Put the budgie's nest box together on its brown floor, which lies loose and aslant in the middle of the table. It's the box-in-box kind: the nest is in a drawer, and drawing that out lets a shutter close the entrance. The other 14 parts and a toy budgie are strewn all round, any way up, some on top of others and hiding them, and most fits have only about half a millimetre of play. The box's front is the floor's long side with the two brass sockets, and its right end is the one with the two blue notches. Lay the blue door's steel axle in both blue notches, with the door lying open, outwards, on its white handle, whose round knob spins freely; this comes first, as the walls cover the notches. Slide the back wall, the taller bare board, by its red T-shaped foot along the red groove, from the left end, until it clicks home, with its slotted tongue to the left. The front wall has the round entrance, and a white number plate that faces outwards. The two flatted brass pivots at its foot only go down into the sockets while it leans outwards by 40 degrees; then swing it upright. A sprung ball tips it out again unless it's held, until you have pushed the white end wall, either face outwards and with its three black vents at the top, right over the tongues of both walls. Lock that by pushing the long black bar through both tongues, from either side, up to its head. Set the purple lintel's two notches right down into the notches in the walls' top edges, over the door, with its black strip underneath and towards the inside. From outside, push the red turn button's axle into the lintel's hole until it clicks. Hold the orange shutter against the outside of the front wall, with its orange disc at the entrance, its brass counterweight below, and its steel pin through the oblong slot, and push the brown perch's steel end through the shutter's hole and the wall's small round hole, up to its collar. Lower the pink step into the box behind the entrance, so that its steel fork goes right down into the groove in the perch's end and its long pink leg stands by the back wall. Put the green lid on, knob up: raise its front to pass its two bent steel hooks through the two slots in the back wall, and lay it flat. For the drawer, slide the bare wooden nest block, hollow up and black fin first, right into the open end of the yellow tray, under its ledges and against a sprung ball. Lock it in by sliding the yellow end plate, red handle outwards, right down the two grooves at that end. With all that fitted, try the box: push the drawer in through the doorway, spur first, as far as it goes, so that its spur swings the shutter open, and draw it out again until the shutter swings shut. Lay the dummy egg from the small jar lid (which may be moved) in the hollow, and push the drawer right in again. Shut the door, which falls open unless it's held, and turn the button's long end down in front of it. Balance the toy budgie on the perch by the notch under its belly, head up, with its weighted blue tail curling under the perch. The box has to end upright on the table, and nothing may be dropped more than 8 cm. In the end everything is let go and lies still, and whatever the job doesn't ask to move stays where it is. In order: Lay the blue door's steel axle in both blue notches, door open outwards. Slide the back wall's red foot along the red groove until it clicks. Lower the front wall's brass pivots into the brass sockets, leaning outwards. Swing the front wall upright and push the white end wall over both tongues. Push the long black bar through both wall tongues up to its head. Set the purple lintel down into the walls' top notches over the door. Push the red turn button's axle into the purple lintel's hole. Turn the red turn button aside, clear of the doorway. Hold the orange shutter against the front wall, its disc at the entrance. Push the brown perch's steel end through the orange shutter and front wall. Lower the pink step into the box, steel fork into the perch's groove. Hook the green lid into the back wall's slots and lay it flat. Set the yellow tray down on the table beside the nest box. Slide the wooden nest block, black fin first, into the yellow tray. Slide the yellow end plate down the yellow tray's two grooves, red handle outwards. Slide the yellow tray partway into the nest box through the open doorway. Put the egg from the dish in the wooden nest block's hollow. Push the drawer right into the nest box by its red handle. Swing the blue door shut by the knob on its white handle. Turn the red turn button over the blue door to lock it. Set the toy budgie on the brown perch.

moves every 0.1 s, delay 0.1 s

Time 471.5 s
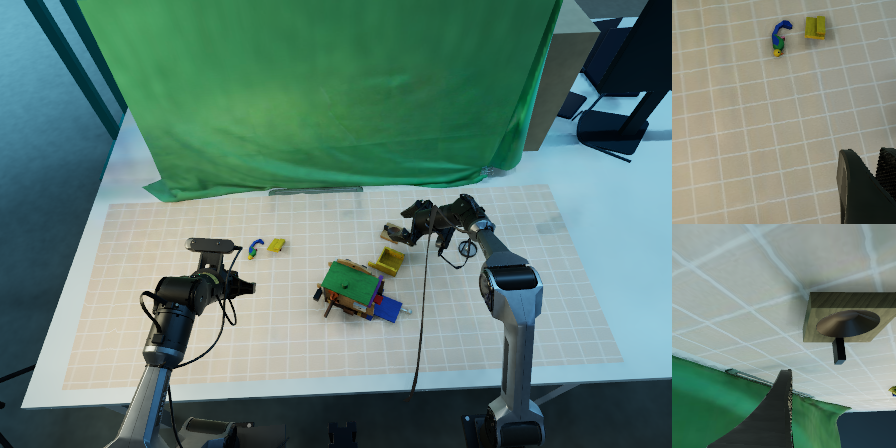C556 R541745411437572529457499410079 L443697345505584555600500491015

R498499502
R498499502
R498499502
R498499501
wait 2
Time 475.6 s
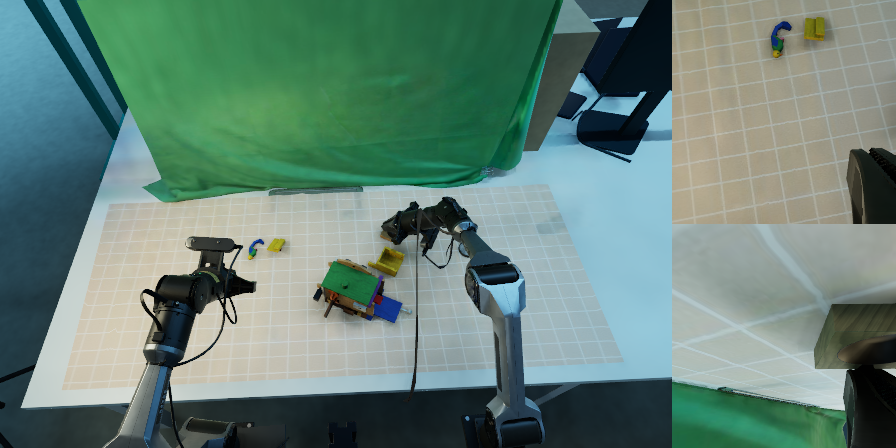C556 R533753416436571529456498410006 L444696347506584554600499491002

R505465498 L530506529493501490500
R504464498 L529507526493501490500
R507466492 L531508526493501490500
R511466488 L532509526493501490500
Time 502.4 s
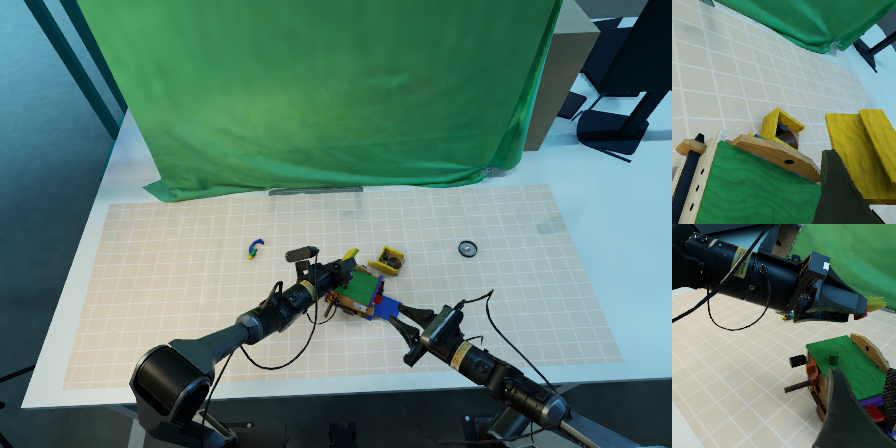C556 R529703329426521564566505575026 L505714365560537571570432478033

R492511501498498500500 L515489470494502485490
R496510501 L513489469493502484490
R500509500 L512489465493502482490
R500508500 L509491472494501485490
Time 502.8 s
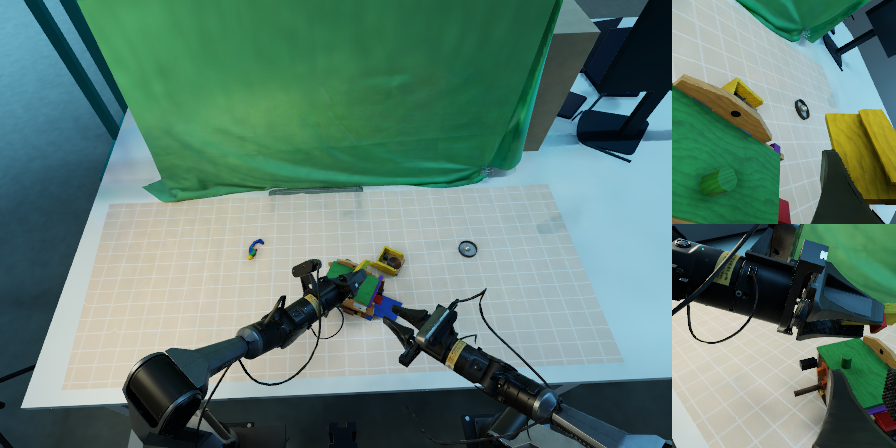C556 R526704330424520561564506577026 L511711355567531567556419481033

R500508499 L507492472494501486490
R500508499 L505492474494501486490
R501506499 L504493473494501487490
R501504500 L502494477494501488490
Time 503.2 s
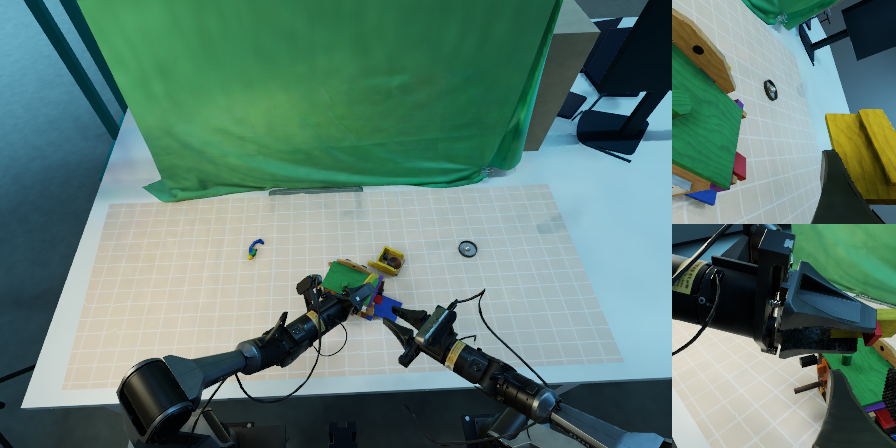C556 R526706330424521561564507577026 L515709345573524564542411486033

R500502500 L500496481495501490490
L499497484496501491490
L499497486497501492490
L499497489498500494490
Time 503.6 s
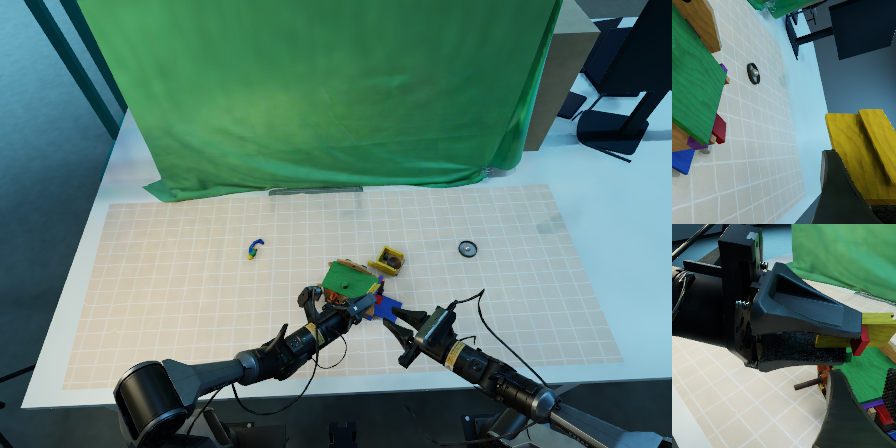C556 R526706329424522561564507577026 L516709340576520562533406490033

L499499491498500495490
L498501492498500496490
L498502492498500496490
L498503492498500496490
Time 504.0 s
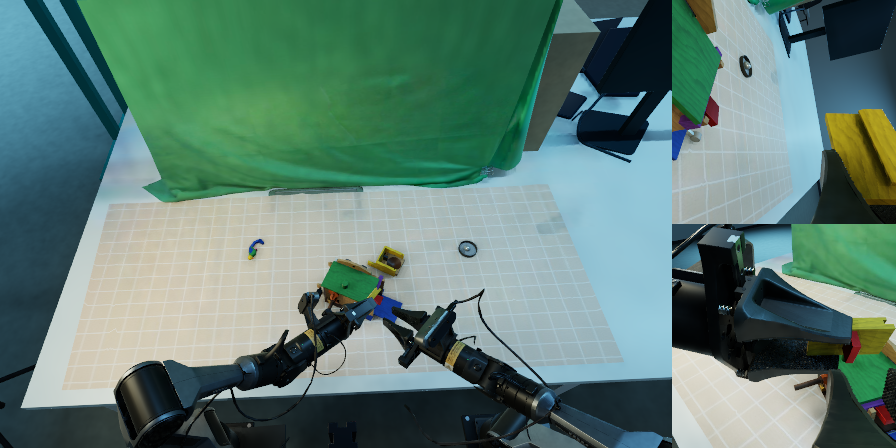C556 R526706329424522561564507577026 L516709337577517562528404492033

L499502494499500497490
L499502497
L499503498
L499503499
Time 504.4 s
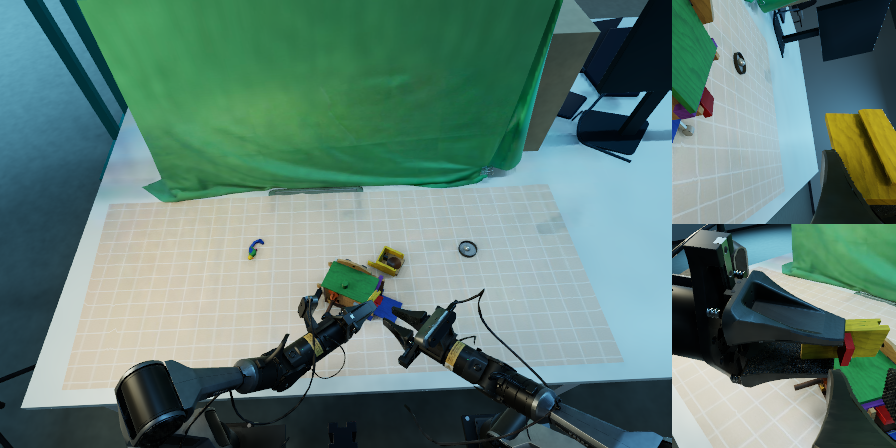C556 R526706329424522561564507577026 L516708335577514562524403492033

L499504498
L499504499
L499503499
hold
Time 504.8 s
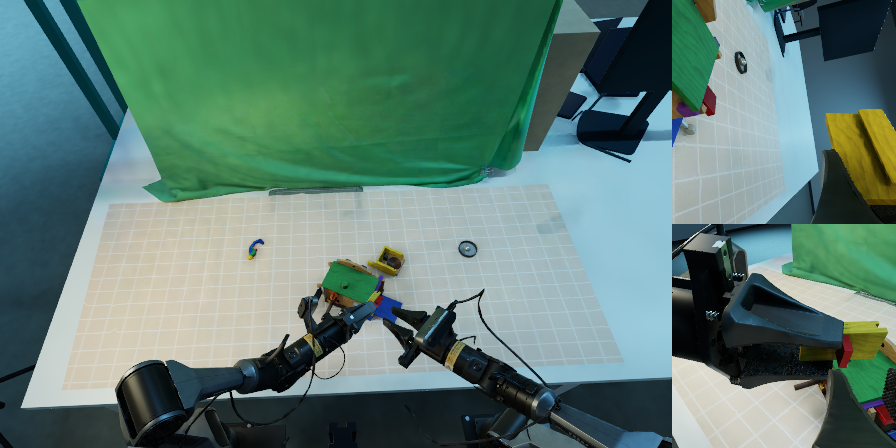C556 R526706329424522561564507577026 L516709335577515562524403493033

hold
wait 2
R494504504499498499500
R490507507499497498500
R489505507499497498500
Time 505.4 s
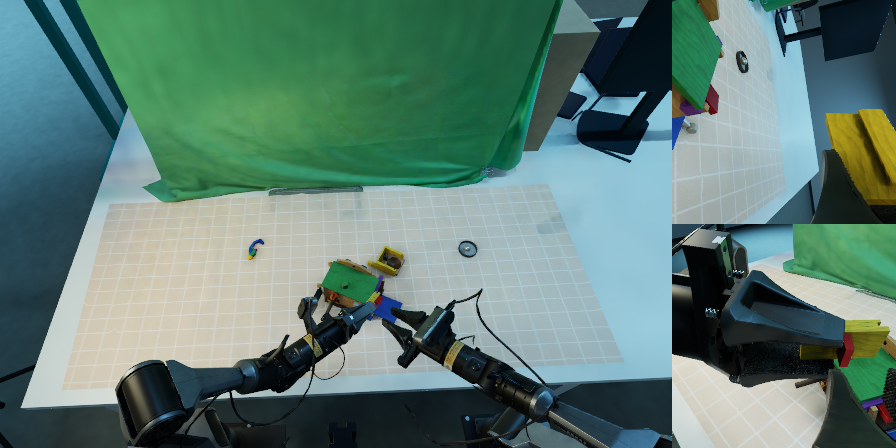C556 R525708330424524560563507577026 L516709335577515562524403493033

R489499508
R490497508
R490496508
R491496507
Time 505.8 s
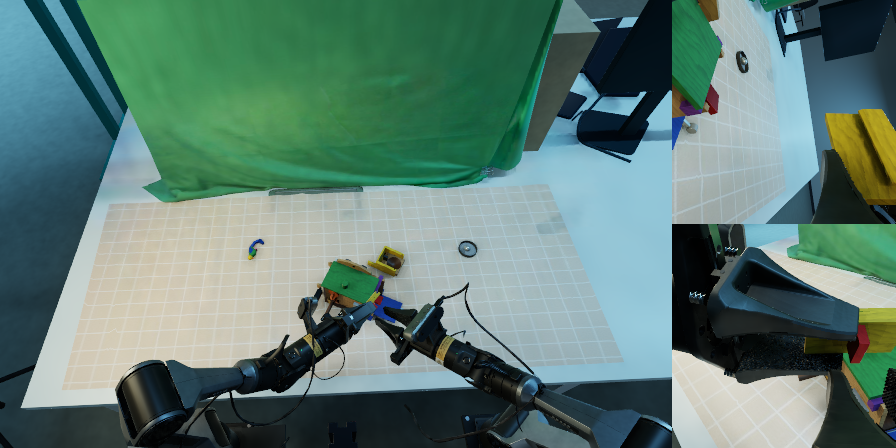C556 R522711331423528558562507578026 L516709335577515562524403493033

R493495505
R493495506
R492495506
R492495507
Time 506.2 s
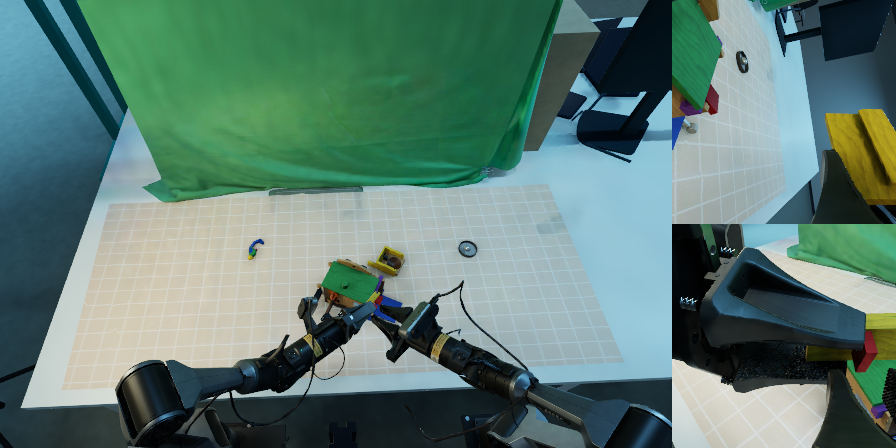C556 R520712333423528558562507578026 L516709335577515562524403493033

R494494505503499501500
R496494503
R497494502
R497494502
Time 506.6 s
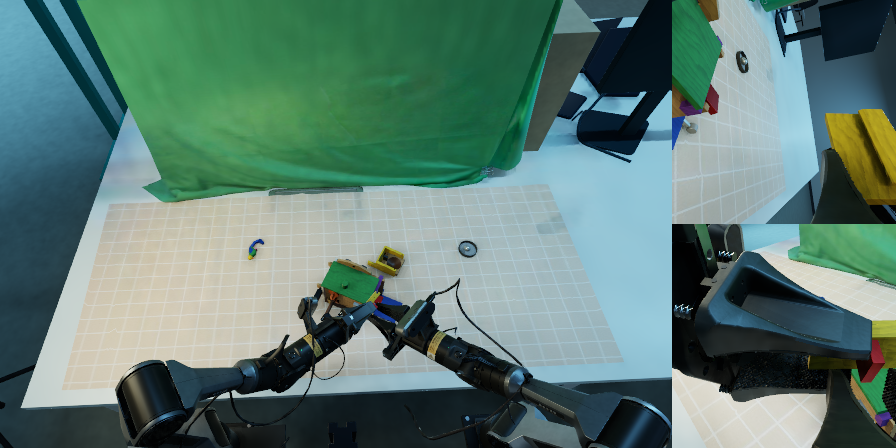C556 R519712334423527558562507578026 L516709335577515562524403493033

R498495502
R498495502
R498495501
R499497501
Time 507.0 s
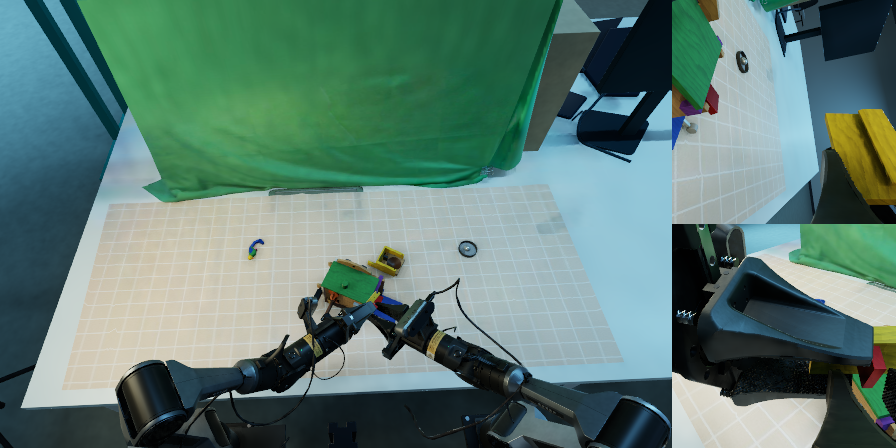C556 R518711334423526558561507579026 L516709335577515562524403493033

hold
hold
hold
R500500500500500501475
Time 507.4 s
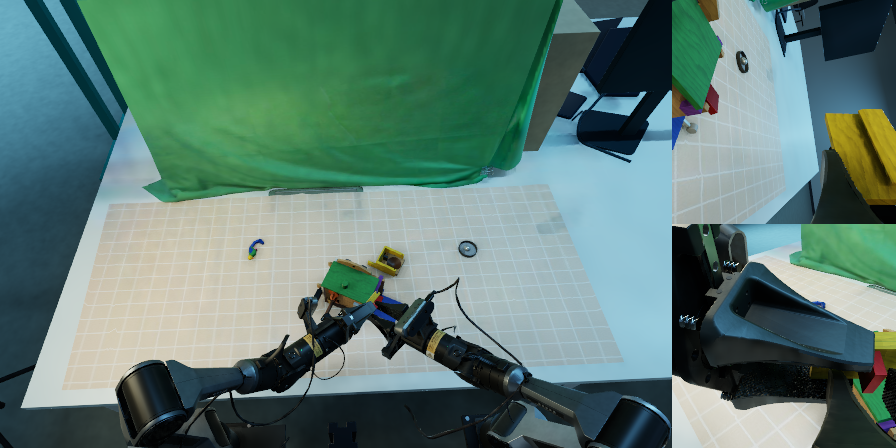C556 R518711334422526558561506579026 L516709335577515562524403493033

R500500500500500501475
R500500500499500500488
hold
hold
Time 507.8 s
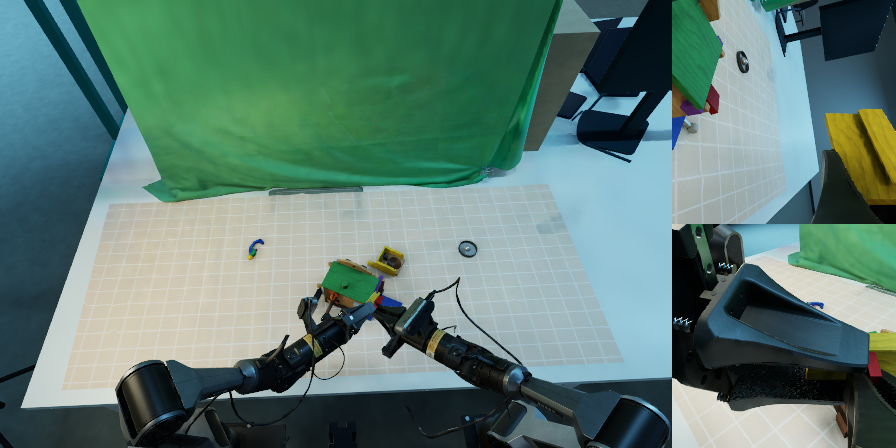C556 R518711335423525558561506579005 L516709335577515562524403493033

hold
hold
hold
hold
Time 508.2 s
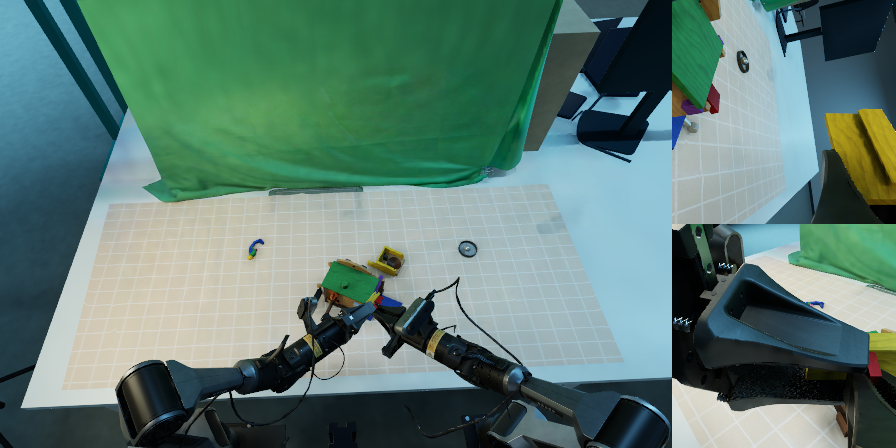C556 R518711335423526558561506579005 L516710335577515562524403494033

hold
L500499500500500500514
L500499500500500500513
L500499500501500500511
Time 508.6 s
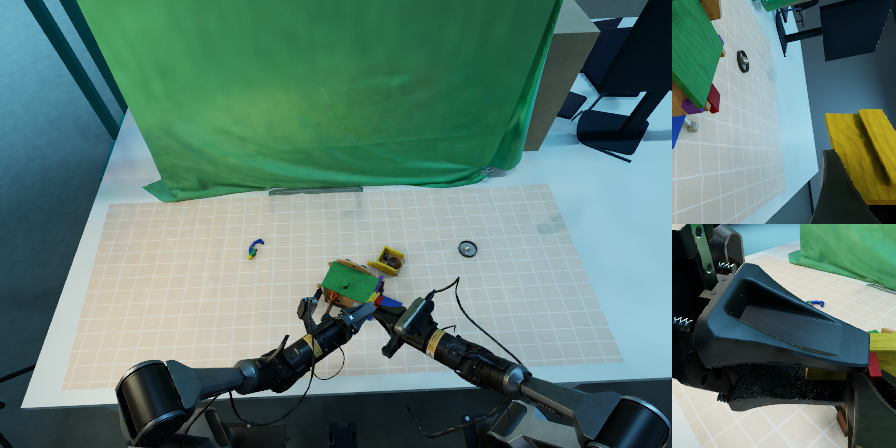C556 R518711335423526558561506579005 L516710335577515562524403494039

hold
hold
hold
hold
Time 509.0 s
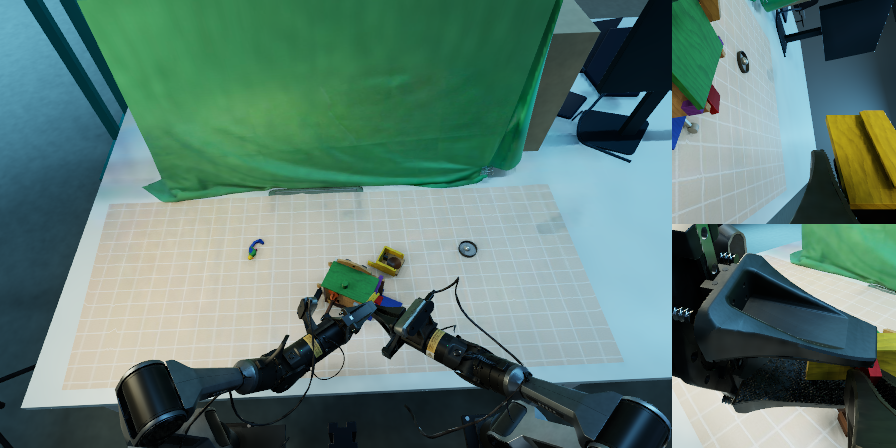C556 R518711334422526558561506579005 L516710335577515562525403493045

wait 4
L491498503
L481495506500499501500
L476494508499498501500
L475496508499498502500
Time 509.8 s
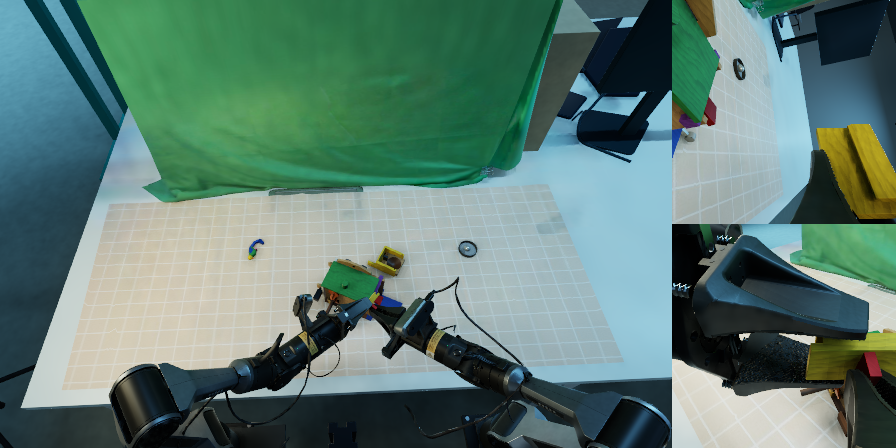C556 R518711334422526558561506579006 L514708336577513563523403492045

L482499511499498505500
L489501514500498508500
L498504521501499513500
L503503527503499516500
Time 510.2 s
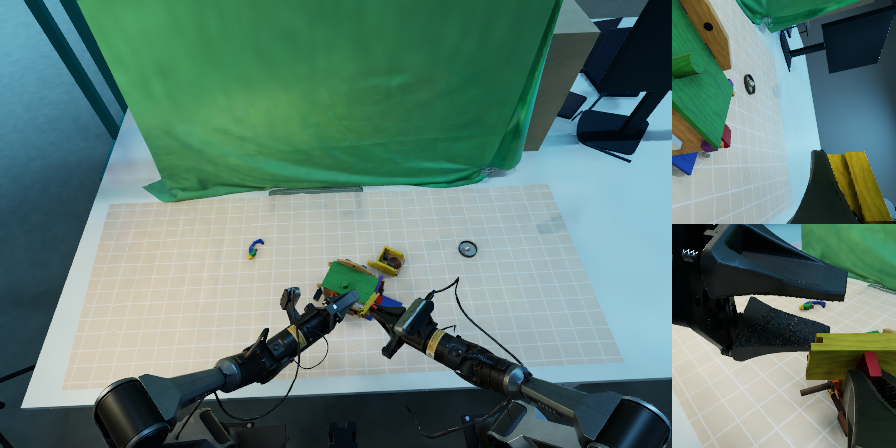C556 R518711334422526558561506579006 L507706340574517565529405493045

R504493503502500502496 L507505531504500519500
R508486505505500503496 L509510532504500521500
R514477507508500504496 L510513531503500522500
R517471507510499505496 L510514530503501522500
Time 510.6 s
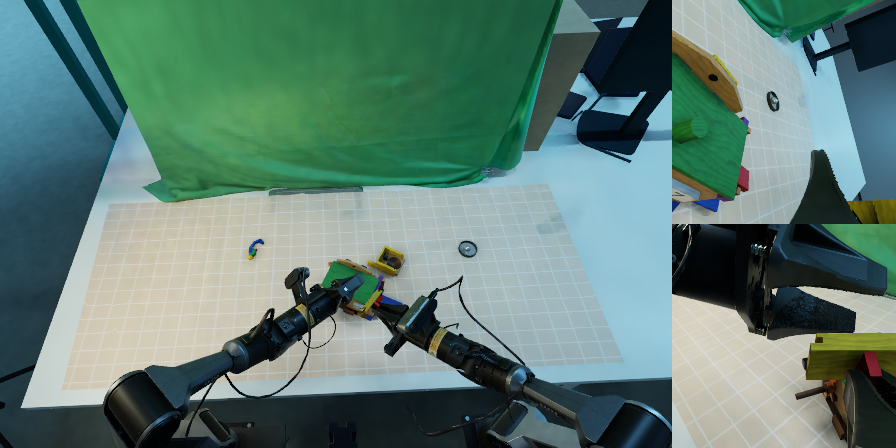C556 R520709336423523559562506579006 L509707350569528566546412489045

R519471506511498504496 L509514529503501522500
R519474503511497503496 L509514528503501521500
R519479502509497500496 L508514526502502520500
R519484501508496497496 L507514524502502519500
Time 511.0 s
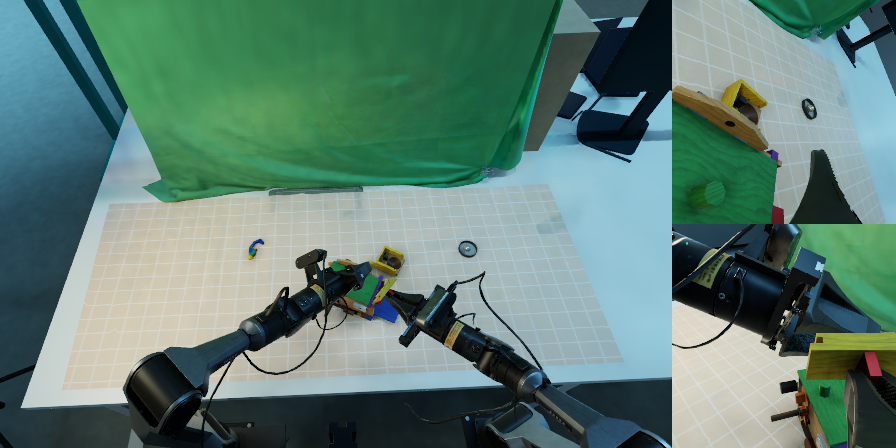C556 R526701339422515561562500578006 L512709359564539567562423485045

R520493503505496493496 L506514523501502519500
R522500505502496490496 L506514522501502518500
R524510511498496488496 L506514519500502517500
R526517516495497487496 L505513517500503516500
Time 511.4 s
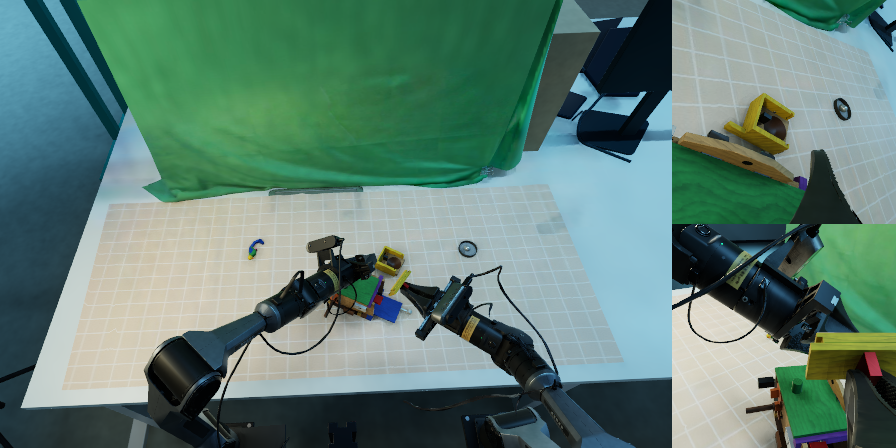C556 R535698342422516561560490579006 L515713368556551566577438482045

R520518515494497490496 L503511512500502513500
R519521518493497492496 L503510509499502510500
R520524522492498492496 L503509508498502509500
R523525526492498492496 L504509509499502510500
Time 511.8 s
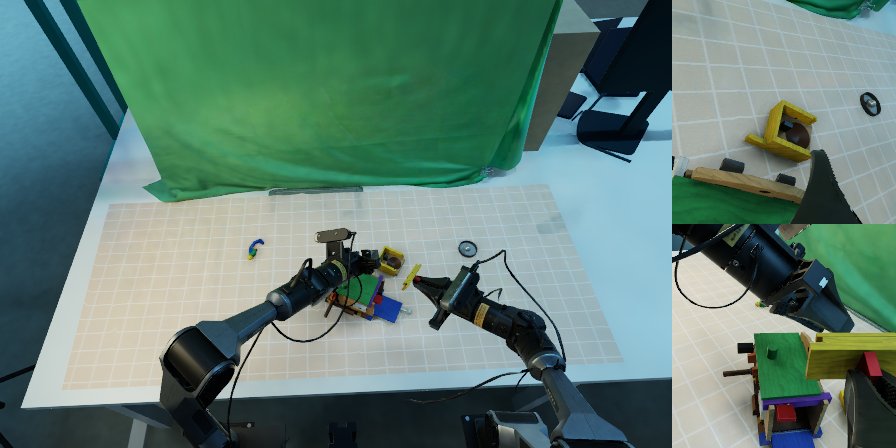C556 R542703348424528558557487581006 L516716372550557564584450479045

R516519518494498495496 L502507506499501507500
R516521518494498496496 L502508505498501506500
R516523520494497497496 L503508506499502507500
R520527525493497496496 L504509507499502509500
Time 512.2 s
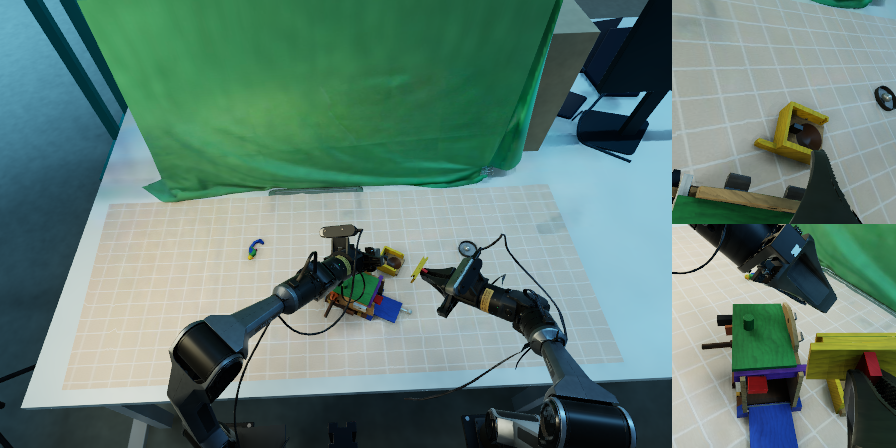C556 R548709356425537555556489582006 L517718375547561563587456477045

R514520518495497497496 L502507505498501506500
R513523517496497497496 L502508504498501507500
R513527518496496497496 L503508504499502508500
R515530521495496497496 L504509505499502508500
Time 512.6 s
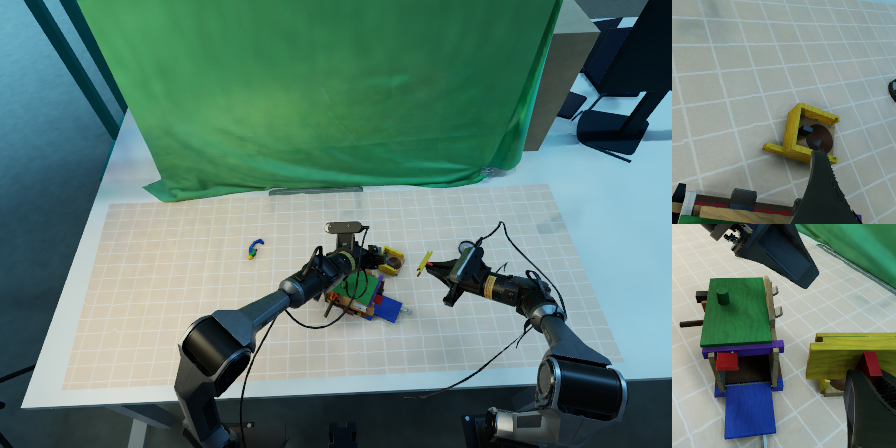C556 R552715362426542552554492584006 L518720377545565562589462476045

R513534521495496498496 L504510504499503508500
R510536521495496498496 L504510504499503509500
R508535518496496499496 L504509504499503509500
R499535518497496499496 L504510504498503509500
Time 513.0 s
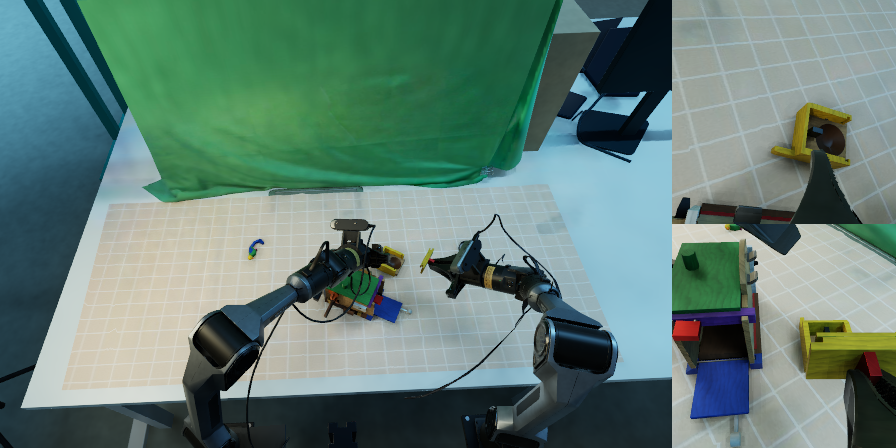C556 R556726370426547547552495586006 L519723379541568560591468474045

R492536519498497499496 L504511504498504509500
R491528514 L503509502498503507500
R488523512 L504509502498503507500
R487521511499499499496 L505510502498503508500
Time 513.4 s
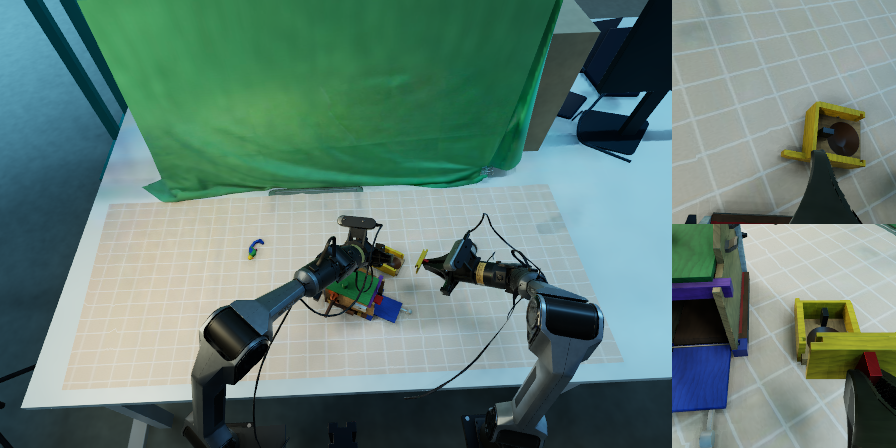C556 R555737376425549543549498587006 L521726381537573558593477470045

R485521511 L505511502498504508500
R485521509 L505512502497504509500
R486520508 L504512502497504508500
R487519507 L504512501497503507500
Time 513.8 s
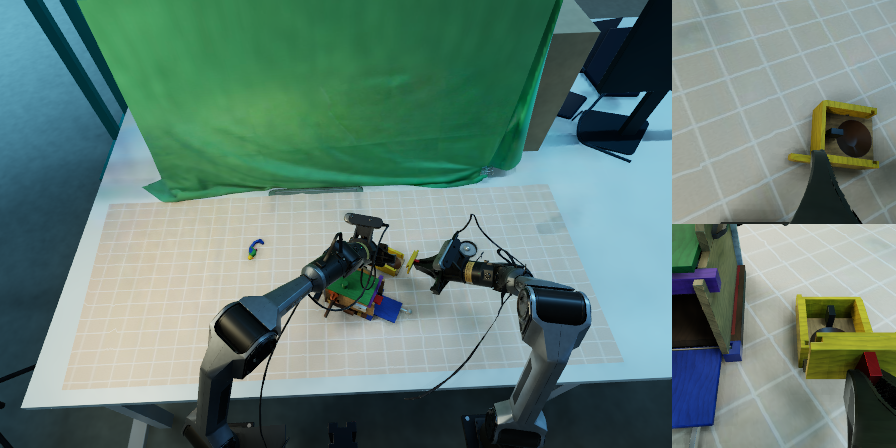C556 R550743379425550542548498588006 L522729383533576555593484466045

R491513505 L504511499497503507500
R496508502 L504511499497503507500
R499504501 L504511499498503506500
R500504501 L504511500498503506500
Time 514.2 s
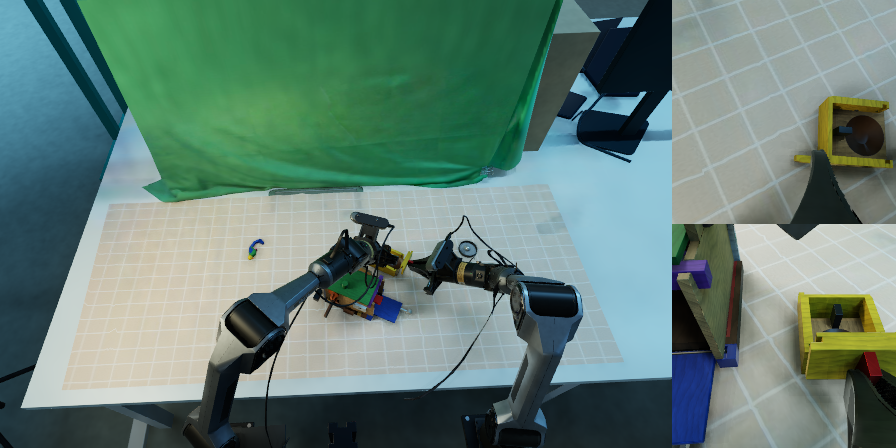C556 R547746380425550543548498588006 L523732384530580552592490463045

R500504500 L504511500498503506500
R500504500 L504511500497503506500
R500503500 L504511499497503506500
R499502500 L504511499497503506500
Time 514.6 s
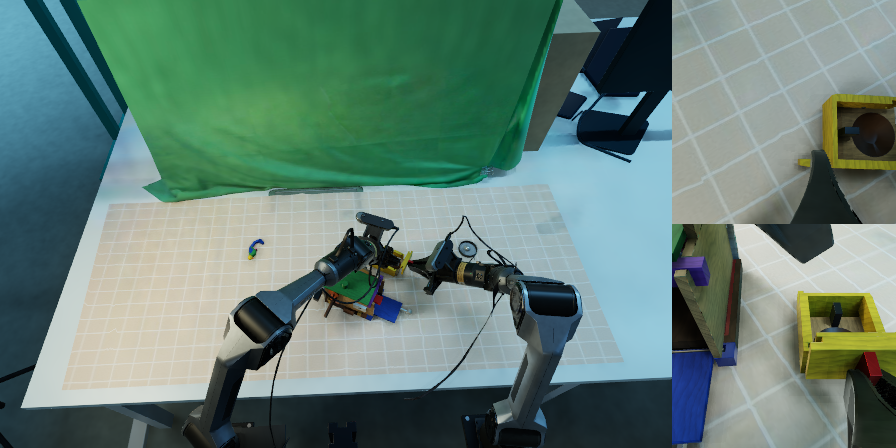C556 R547747380425550543548498588006 L524735385528582551591494460045

L504512499497503505500
L504512499497502504500
L503510498498501503500
L503509498498501502500
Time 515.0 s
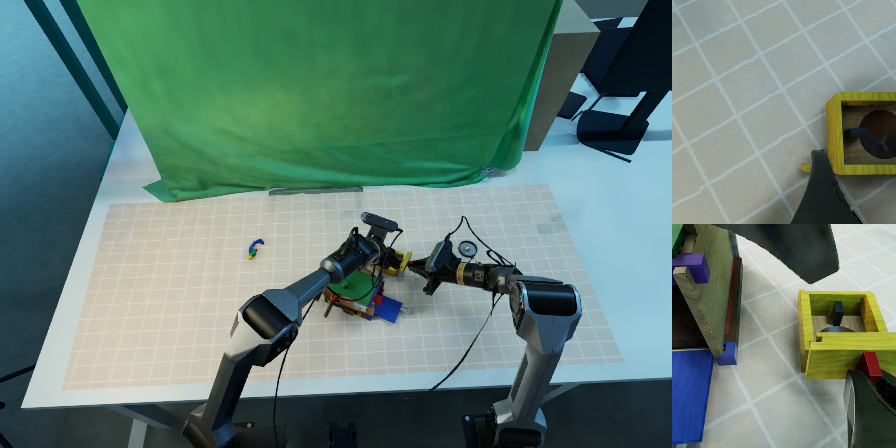C556 R547747380425550542548498588006 L525739386525584548590499456045

L502508499
L502508500498501502500
L503508500
L502505500
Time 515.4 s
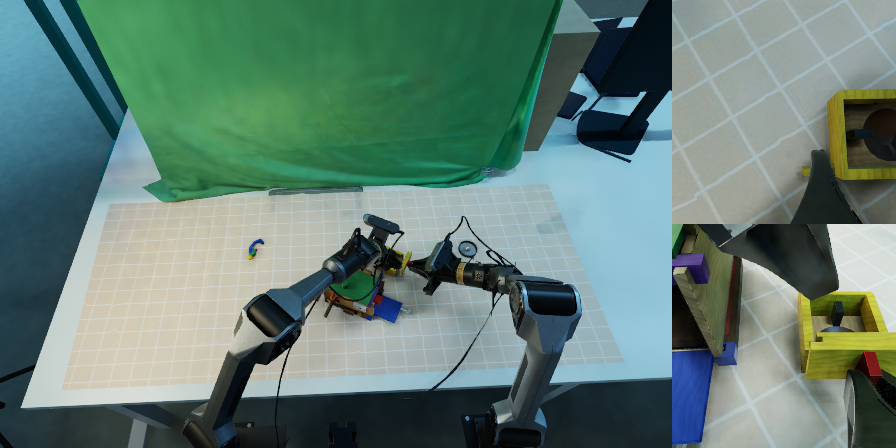C556 R547747380425550542548498588006 L526742387524585547589500454045

L500503499
L499501498
L499500498
L499501498
L499500498
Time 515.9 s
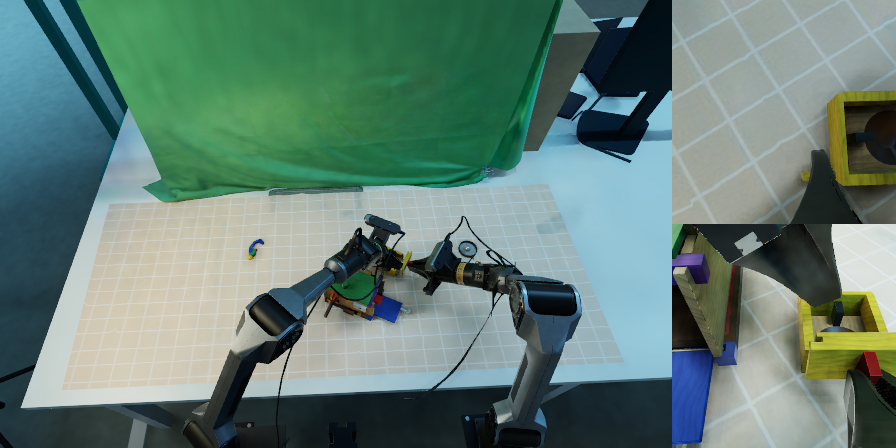C556 R547747380425550542548498588006 L527743387524585547589500454045

L499501498
hold
hold
hold
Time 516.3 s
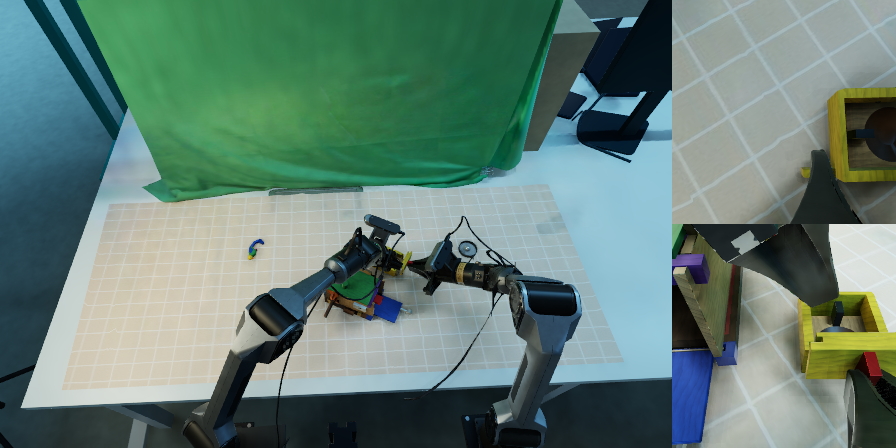C556 R547747380425550542548498588006 L526743387524586546589500454045

R498502501 L503507502
R497504502 L505512505
R496504503 L505513505499501499500
R497504503 L504512505
R497503502 L504509507
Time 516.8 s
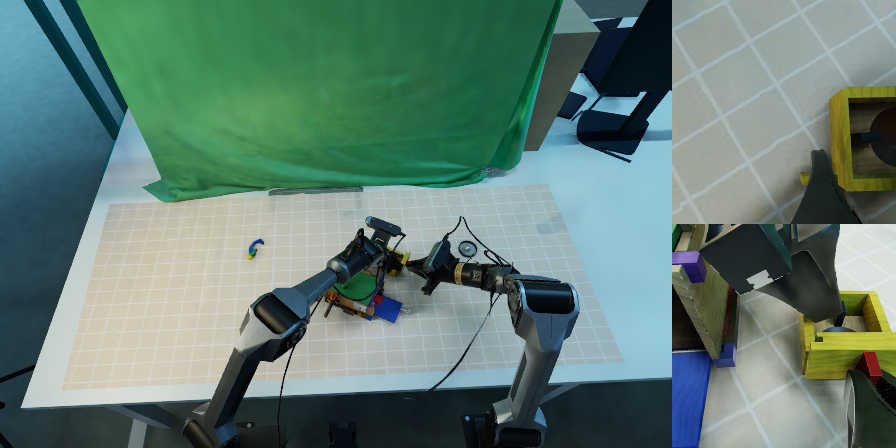C556 R546748381425551542548498588006 L527747387523587544589500454045

R498502502 L504507508
R498502501 L503506509
L502503507
L503503507
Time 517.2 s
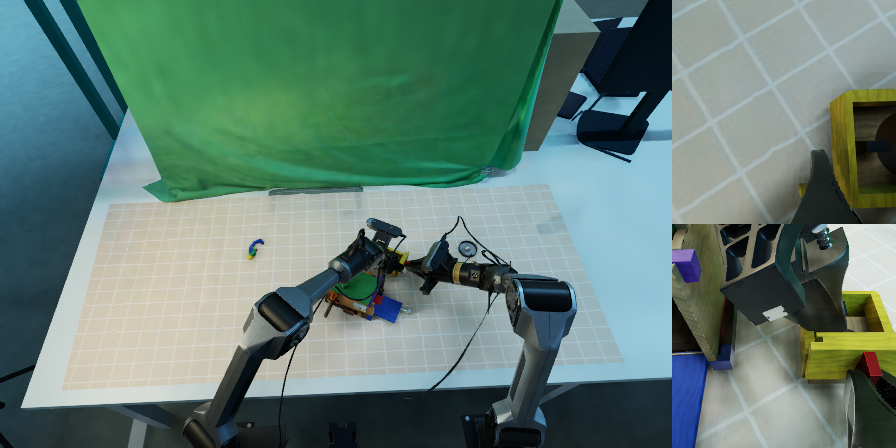C556 R545749381425551542548498588006 L528750388524587544589499454045

L503504507
L503505507
L502503506
L500502504
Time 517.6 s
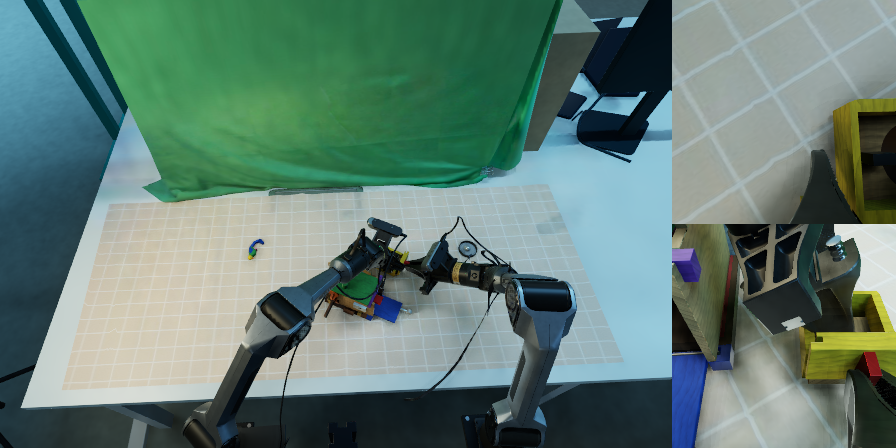C556 R545749381425550542548498588006 L529751390524586544589499454045

L500501503
L499501503
L500501503
L499501503
L500500502
hold
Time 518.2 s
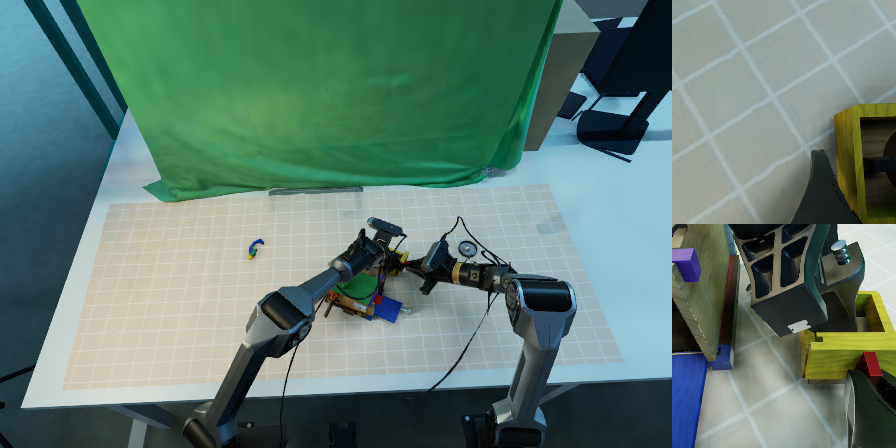C556 R545749381425550542548498588006 L529752390524586545589499454045

hold
hold
hold
L500500500501500500460
L500500500501500500460
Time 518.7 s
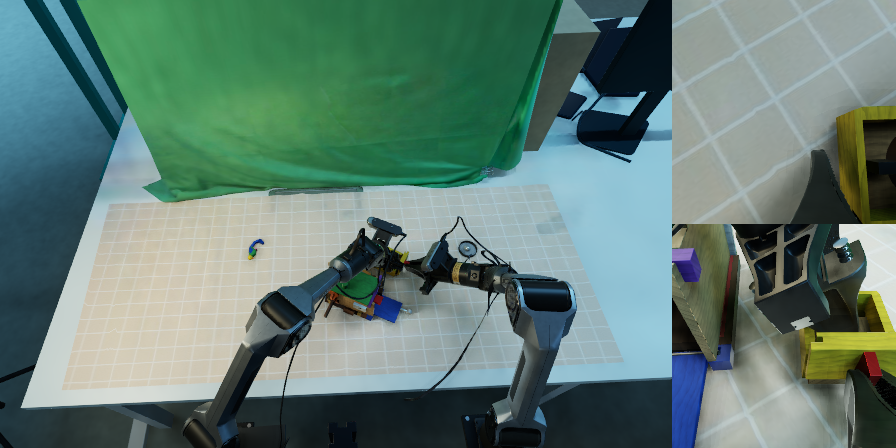C556 R545749381425550542548498588006 L529752391525586545589499454038

L499501499500500501470
L499500499500500501484
L499500499500500501484
L499500499500500501484
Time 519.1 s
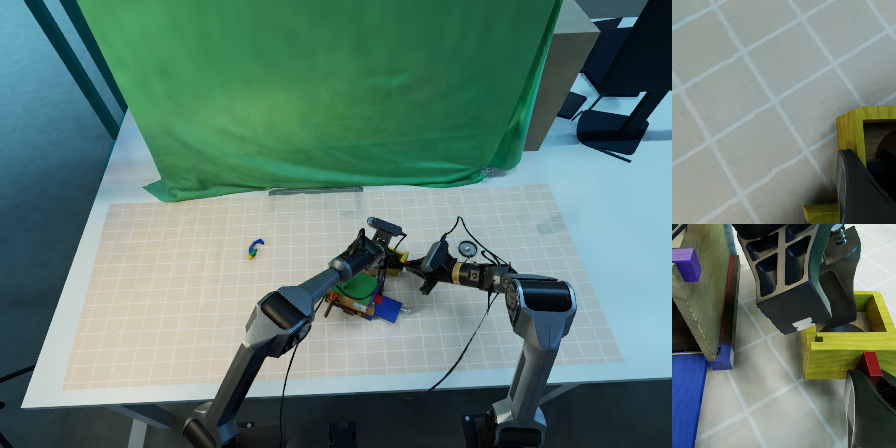C556 R545749381425550542548498588006 L529752391525586545589498454016

hold
hold
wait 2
R501500501
R501500502
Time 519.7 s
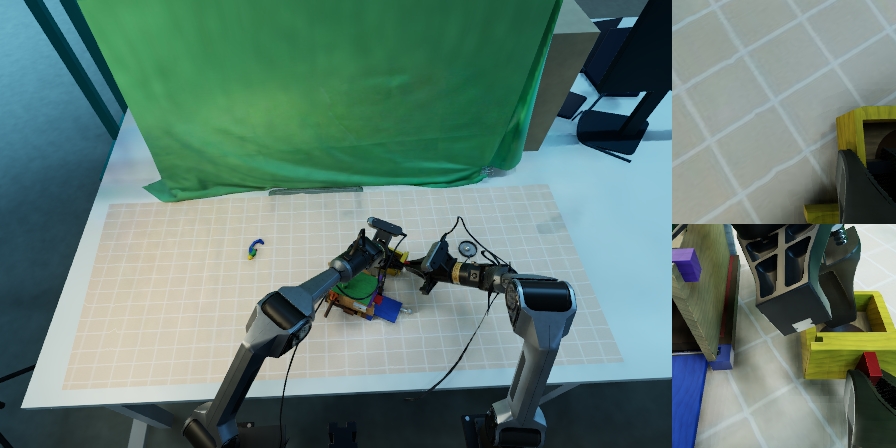C556 R545749381425550542548498588006 L529752391525586545589499454016

R499501502500499499496
R497502503
R497503502
R496504502
R498503501
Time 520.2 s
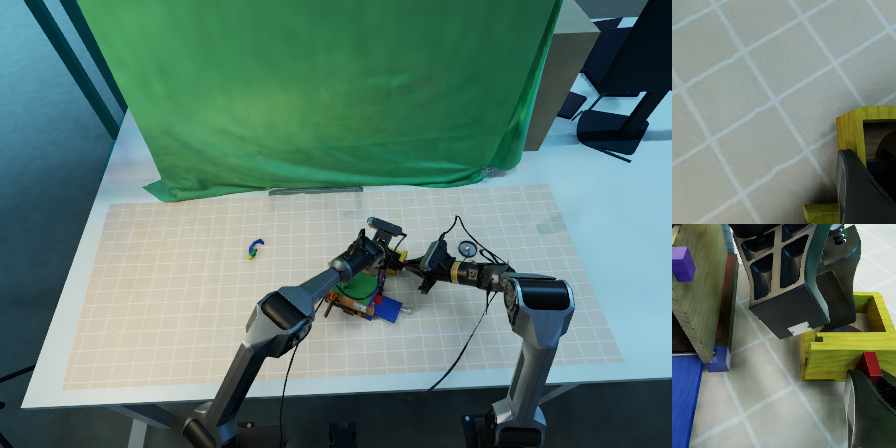C556 R544750382425551542547497588006 L529752391525586545589499454016

R499501501
hold
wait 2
R500498501502500499496
R501496500503499499496
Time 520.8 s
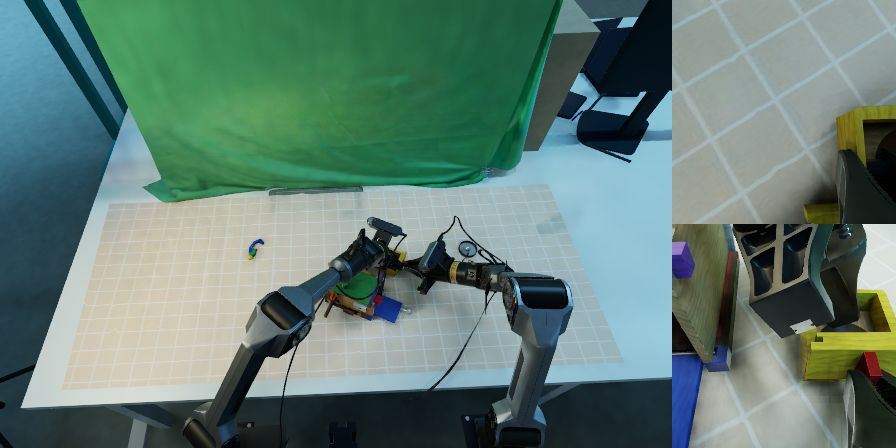C556 R544751382425551542547497588006 L529752391524586545589499454016

R500497501503498499496
R498498501
R498498501
R498498500
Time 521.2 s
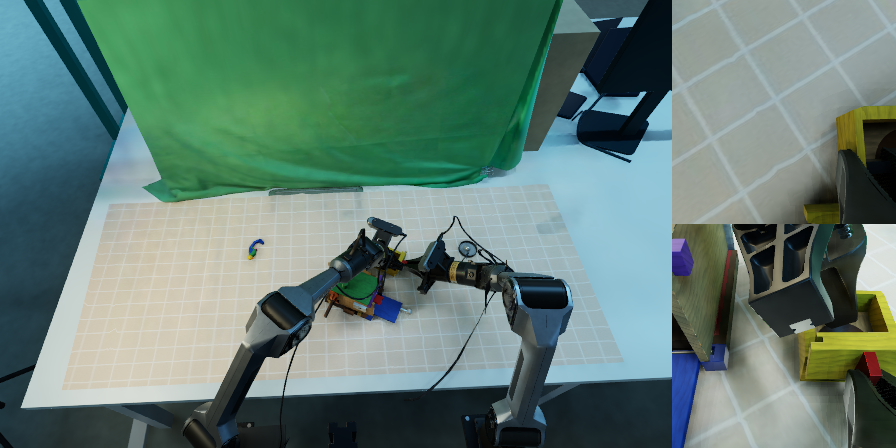C556 R544751382425551542547495588006 L529752391524586545589499454016

R498499500
R498499500
R498498500
R498498500
R498498500
R498499500
R498499500
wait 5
R498500499501500499496
R499500499
R500501500
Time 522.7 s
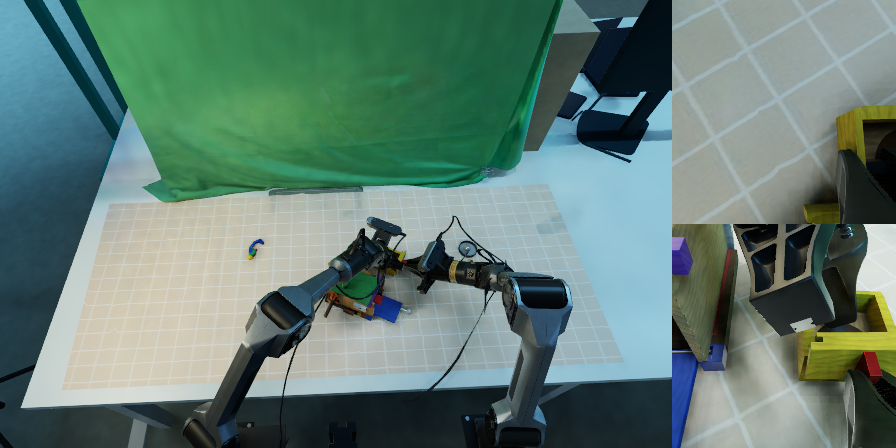C556 R544751383425551542546494589006 L529752391524586545589499454016

L502500499
hold
R499501499
R498501498
R498501497
R498501497
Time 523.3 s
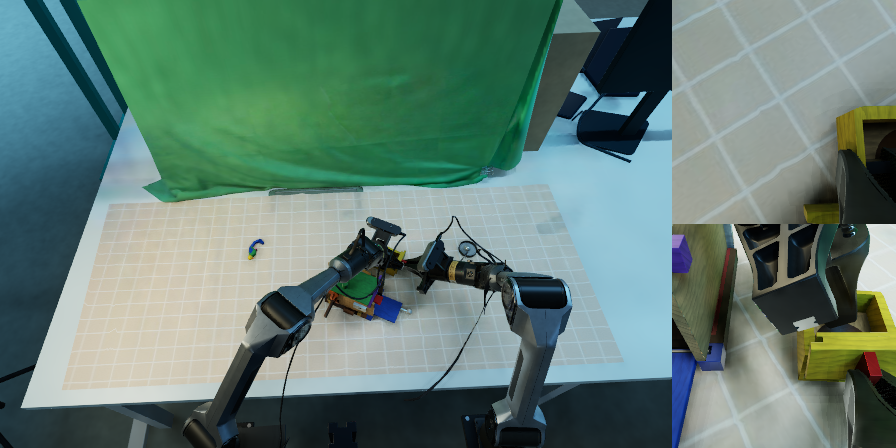C556 R544751383425551543546493589006 L529752391524586545589499455016

R498502496
R498502496
R499502497
R500502498
